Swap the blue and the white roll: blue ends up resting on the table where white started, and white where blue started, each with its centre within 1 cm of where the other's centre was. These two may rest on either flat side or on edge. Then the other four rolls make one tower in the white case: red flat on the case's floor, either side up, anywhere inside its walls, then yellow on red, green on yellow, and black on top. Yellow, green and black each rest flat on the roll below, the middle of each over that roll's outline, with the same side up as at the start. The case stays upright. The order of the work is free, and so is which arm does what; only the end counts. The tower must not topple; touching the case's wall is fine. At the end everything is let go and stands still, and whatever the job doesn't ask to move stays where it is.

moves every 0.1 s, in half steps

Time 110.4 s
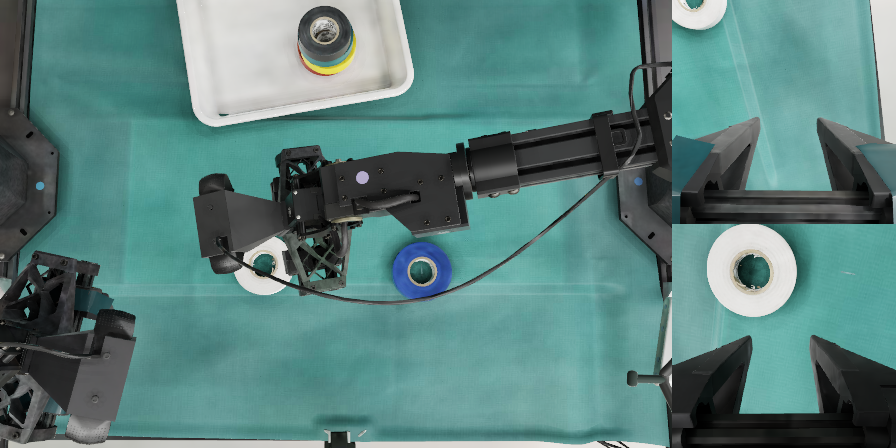C582 R493675273478598497484499599039 L448652243526596494480500402039

R576472532 L500508500
R574476533 L500508500
R574480533 L501508502
R576482532 L500508500
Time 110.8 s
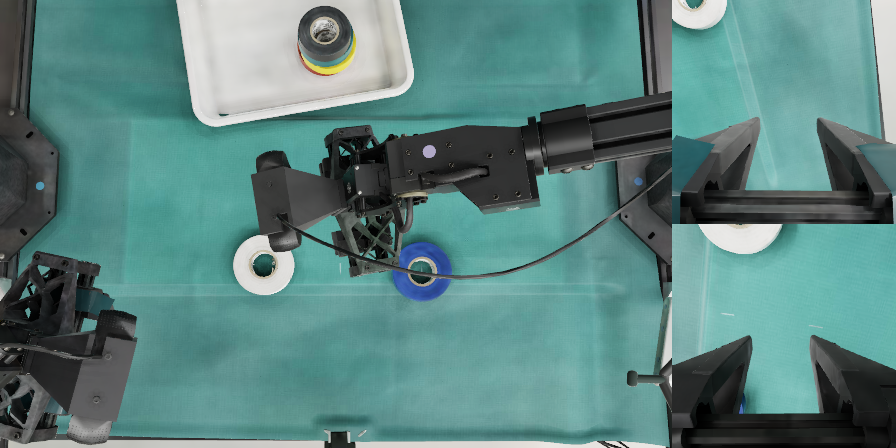C582 R506673277477597497484499599039 L448652243526597495480500402039

R576484532 L500506500
R576486529 L501506502
R576488529 L500508500
R576490532 L503504501
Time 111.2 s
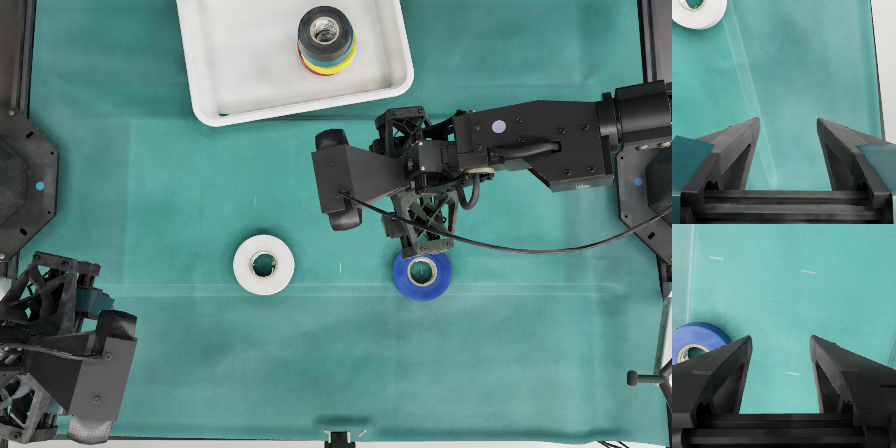C582 R519671282477597497484499599039 L448652243526597495480500402039

R572492529 L501506502
R549496520 L500504500
R543496518 L500504500
R539498515 L500504500
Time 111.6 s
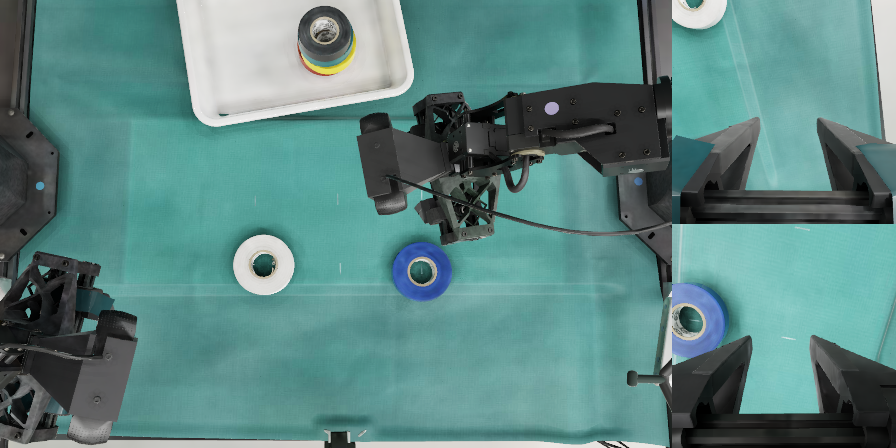C582 R528670285476597497484499599039 L448652243526597495480500402039

R537500516 L501506502
R533502514 L501506502
R523500513 L501504502
R519500511
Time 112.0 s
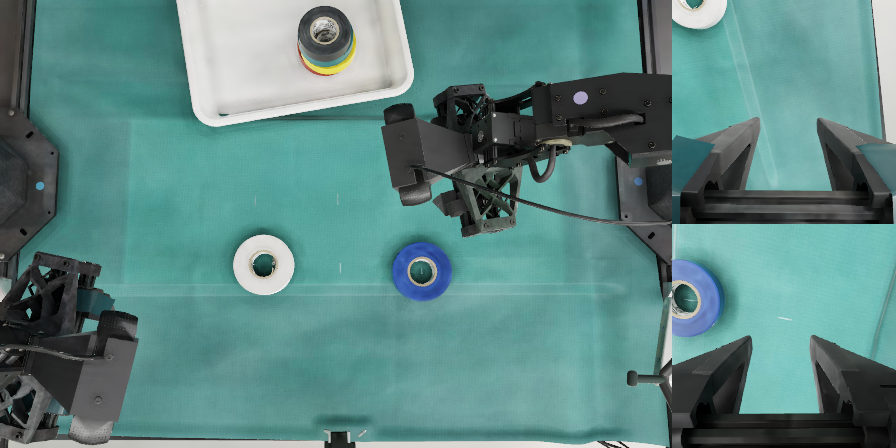C582 R533669287476597497484499599039 L448653243525597495480500402039

R519502507 L501506502
R520502508 L500504500
R520502508 L500504500
R518502510
